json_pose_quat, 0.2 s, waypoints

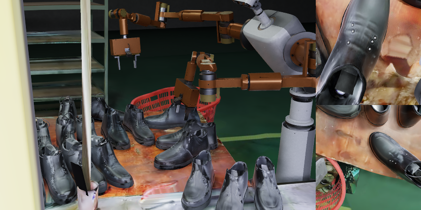R 575 -448 312, -3 17 -99, 98 21 1, 84. L 390 -55 165, 17 -6 -98, 16 -98 8, 84. Camera 955 1687 847, -24 -91 -33, -97 25 0
{"right": {"position": [0.575, -0.448, 0.312], "rotation": [0.065, -0.624, -0.776, -0.057], "gripper": 0.084}, "left": {"position": [0.390, -0.055, 0.165], "rotation": [0.036, 0.992, 0.085, 0.082], "gripper": 0.084}}

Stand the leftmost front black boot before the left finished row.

{"left": {"position": [0.399, 0.051, 0.164], "rotation": [-0.007, 0.983, 0.164, 0.080]}}
